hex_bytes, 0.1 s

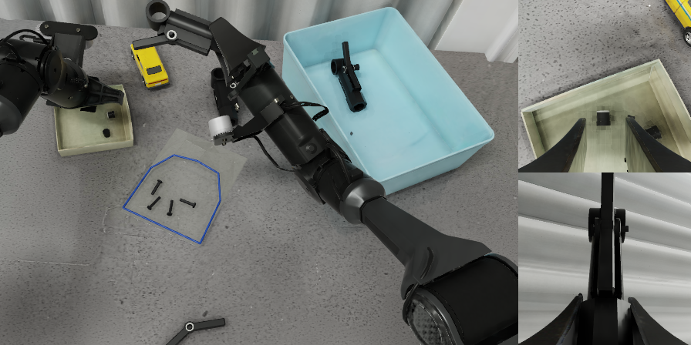R 1 463 469, -64 -34 69, 3 -90 -42, 30. L -218 666 518, 5 88 47, 99 0 -11, 24. Camera 714, 9 86 51, 99 -11 0

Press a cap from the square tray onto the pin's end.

800800800800800800FFF7FC8078247F17FD800C24
